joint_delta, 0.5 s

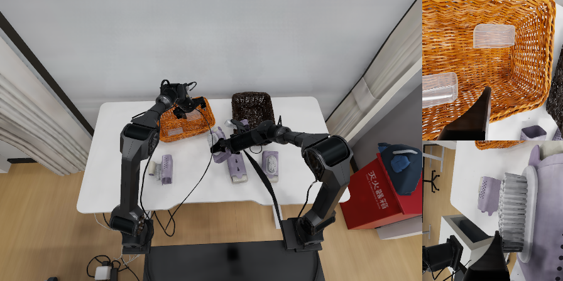R joints 23 105 -57 72 44 -44, 284 2 183, 2 75 -66, 25 -65 -72, 66. L joints -18 130 -108 -14 52 -26, 500 105 152, 26 -30 -92, 22 -91 36, 90. Camera -148 47 1014, 50 -2 -87, -1 -100 1

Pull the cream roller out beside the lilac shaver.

R500500500500500500459 L516381654323506624501
